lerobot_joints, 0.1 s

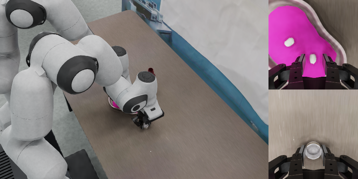R joints 21 19 -8 -141 6 159 52, 471 -124 23, 1 0 -100, -100 0 -1, 28. L joints -20 16 0 -143 0 160 29, 435 62 25, -1 0 -100, -100 7 1, 32. Camera 91 -727 1105, 31 57 -76, 88 -48 -1
{"right_j1.pos": 20.9, "right_j2.pos": 18.7, "right_j3.pos": -8.2, "right_j4.pos": -140.6, "right_j5.pos": 6.4, "right_j6.pos": 159.3, "right_j7.pos": 52.4, "right_grip.pos": 33, "left_j1.pos": -20.4, "left_j2.pos": 16.5, "left_j3.pos": 0.1, "left_j4.pos": -143.4, "left_j5.pos": -0.2, "left_j6.pos": 159.6, "left_j7.pos": 29.2, "left_grip.pos": 37}

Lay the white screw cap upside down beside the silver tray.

{"right_j1.pos": 20.4, "right_j2.pos": 19.1, "right_j3.pos": -7.6, "right_j4.pos": -140.0, "right_j5.pos": 7.1, "right_j6.pos": 158.9, "right_j7.pos": 51.7, "right_grip.pos": 0, "left_j1.pos": -20.2, "left_j2.pos": 16.5, "left_j3.pos": 0.0, "left_j4.pos": -143.1, "left_j5.pos": -0.4, "left_j6.pos": 159.4, "left_j7.pos": 29.4, "left_grip.pos": 37}
